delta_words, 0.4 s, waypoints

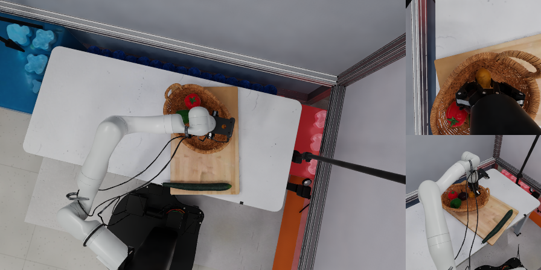R 63 1271 179, 20 98 10, -21 14 -97, 47. Camera 1343, 0 99 10, 100 0 0

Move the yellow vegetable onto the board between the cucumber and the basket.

R left 55 up 93 near 110 tipnear 2 cw 11 tipright 1 close 45
